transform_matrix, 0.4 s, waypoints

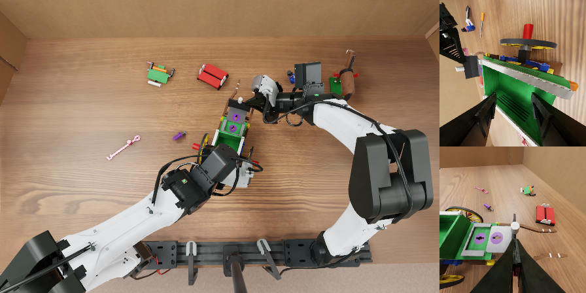R 417 -64 128, 27 82 -50, 95 -31 1, 4. L 256 21 116, 58 -26 -77, -77 15 -62, 56. Camera 59 26 791, 32 0 -95, -2 -100 0
right matrix: 0.148 0.952 0.267 0.417 0.481 -0.306 0.822 -0.064 0.864 0.007 -0.503 0.128; gripper: 0.004
left matrix: -0.276 -0.767 0.579 0.256 -0.955 0.148 -0.258 0.021 0.112 -0.624 -0.773 0.116; gripper: 0.056

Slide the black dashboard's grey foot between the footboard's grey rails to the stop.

right matrix: 0.151 0.952 0.265 0.409 0.481 -0.305 0.822 -0.061 0.864 0.003 -0.504 0.127; gripper: 0.000
left matrix: -0.264 -0.789 0.554 0.253 -0.960 0.162 -0.227 0.025 0.089 -0.592 -0.801 0.102
